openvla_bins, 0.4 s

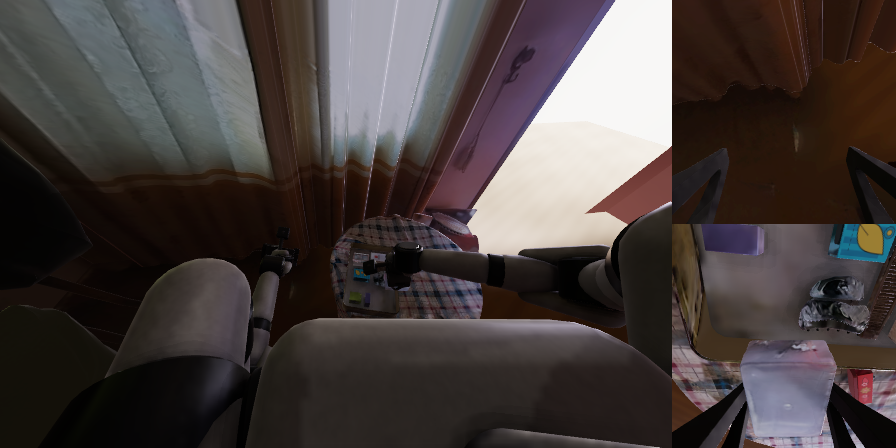R 209 201 665, 12 70 70, 6 -71 70, 53. L -223 117 784, -14 -3 99, 97 18 14, 89. Base. Camera 722, 0 -70 -72

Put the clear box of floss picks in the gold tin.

91 147 114 128 139 144 137 128 128 128 128 128 128 254 128 128 128
